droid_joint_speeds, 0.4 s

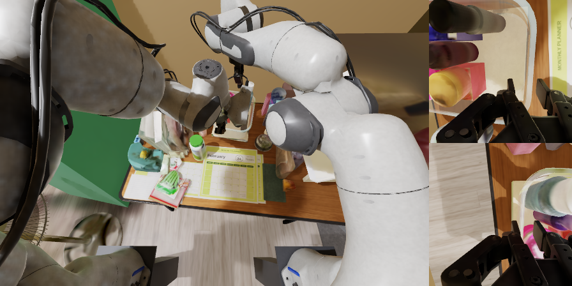R joints 16 61 3 -41 -11 93 -60, 727 -117 147, -12 -18 -98, -97 21 8, 24. L joints -28 19 -5 -127 3 162 -113, 513 -37 111, 21 -16 -96, -95 21 -24, 33. Camera 75 -3 708, 51 1 -86, 0 -100 -1

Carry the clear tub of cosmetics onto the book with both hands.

[0.01, 0.08, -0.01, 0.26, 0.01, -0.16, -0.03, 0.73, -0.02, -0.24, 0.00, -0.03, -0.06, -0.20, 0.03, 0.62]
